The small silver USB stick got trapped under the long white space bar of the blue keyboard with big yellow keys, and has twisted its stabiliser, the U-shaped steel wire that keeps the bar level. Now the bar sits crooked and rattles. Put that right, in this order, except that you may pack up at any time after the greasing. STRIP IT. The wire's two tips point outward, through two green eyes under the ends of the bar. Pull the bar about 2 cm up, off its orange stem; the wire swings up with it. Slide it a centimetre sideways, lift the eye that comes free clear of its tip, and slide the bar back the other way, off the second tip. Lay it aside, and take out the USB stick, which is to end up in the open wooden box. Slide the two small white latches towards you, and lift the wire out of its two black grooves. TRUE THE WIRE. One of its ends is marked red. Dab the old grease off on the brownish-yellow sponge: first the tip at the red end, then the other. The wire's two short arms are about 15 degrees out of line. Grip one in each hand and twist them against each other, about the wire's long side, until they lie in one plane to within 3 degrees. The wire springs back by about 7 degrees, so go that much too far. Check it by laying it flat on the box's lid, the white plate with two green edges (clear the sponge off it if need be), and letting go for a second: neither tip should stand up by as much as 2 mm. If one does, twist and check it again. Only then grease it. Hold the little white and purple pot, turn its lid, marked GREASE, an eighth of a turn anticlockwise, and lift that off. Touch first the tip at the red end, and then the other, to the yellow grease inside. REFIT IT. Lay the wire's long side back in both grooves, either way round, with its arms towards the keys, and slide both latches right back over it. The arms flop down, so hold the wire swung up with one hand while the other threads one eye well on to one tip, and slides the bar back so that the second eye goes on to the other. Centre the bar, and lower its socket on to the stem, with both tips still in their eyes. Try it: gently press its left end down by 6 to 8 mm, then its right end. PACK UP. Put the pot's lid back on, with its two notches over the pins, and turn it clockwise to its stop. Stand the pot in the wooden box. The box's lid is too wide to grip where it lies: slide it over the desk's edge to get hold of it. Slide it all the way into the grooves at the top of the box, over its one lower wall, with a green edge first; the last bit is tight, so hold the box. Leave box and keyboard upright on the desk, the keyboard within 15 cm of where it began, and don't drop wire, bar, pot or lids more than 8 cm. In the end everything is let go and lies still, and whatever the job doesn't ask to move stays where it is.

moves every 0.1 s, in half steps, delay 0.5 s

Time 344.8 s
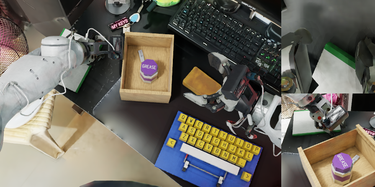C574 R532694319416511553553500585105e614631237 L469768365537582545500548412035e418669278

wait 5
L498490501499486496506
L497478503500474492506
L500474508500470487507
L502478512500470487500
L498482515500468487506
L496482516500468487500
L497484518500470487506
L495486518500470487500
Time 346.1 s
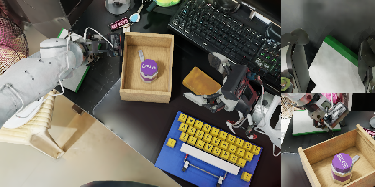C574 R532694319416511553553500585105e614631237 L467766365532581548513547413040e415669277

L495488518500468487505
L495488518500468487500
L497490518500468487506
L495492518502468487500
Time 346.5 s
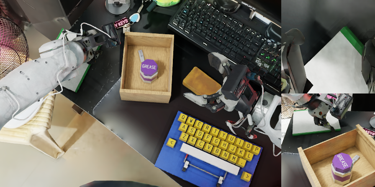C574 R532694319416511553553500585105e614631237 L464764368526580555536545418046e413671276

L495494518502468487506
L493496519500468487500
L491498519501468489505
L491498519501468489500
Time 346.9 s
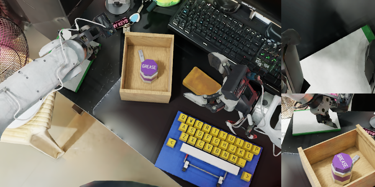C574 R532694319416511553553500585105e614631237 L460763371516578560559541430053e415673275

L491500519500468487506
L492498521500468487500
L491498519501466489506
L493498519501466489500
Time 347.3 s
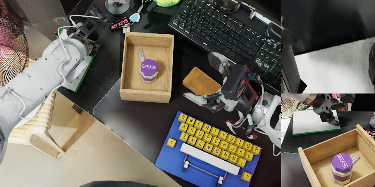C574 R532694319416511553553500585105e614631237 L458763374509577563574537444058e418675274

L496508516502478491500
L497514511503490495500
L500510506
L504504507
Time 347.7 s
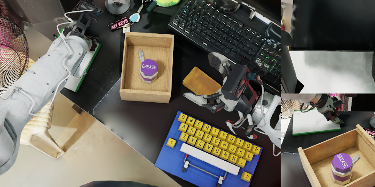C574 R532694319416511553553500585105e614631237 L454764377499578563587531463064e424676274

L504504505
L500502500
L496502495
L493502492
